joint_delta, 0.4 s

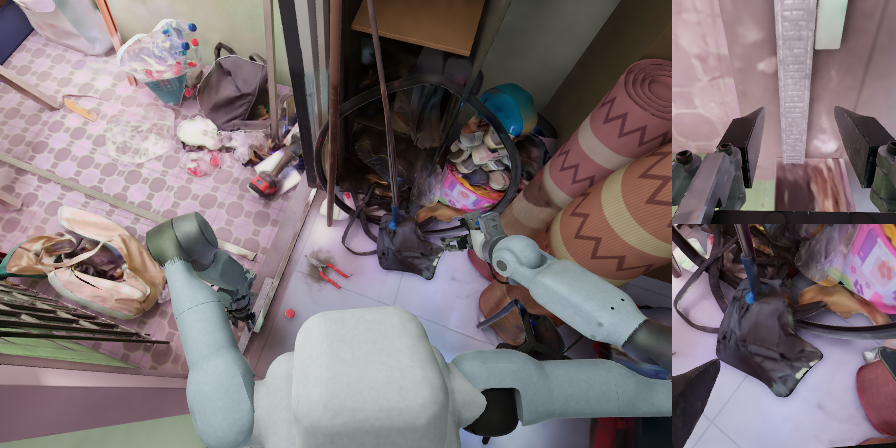R joints -46 -7 -11 125 96 -30 18, 420 -345 441, 54 12 -83, 27 -96 3, 101. L joints -26 -68 145 -88 -136 23 -3, 243 351 146, -32 14 -94, -40 -92 0, 46. Camera 25 22 1514, 39 -1 -92, -8 -100 -2

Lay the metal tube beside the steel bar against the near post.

L399499510438491540500501
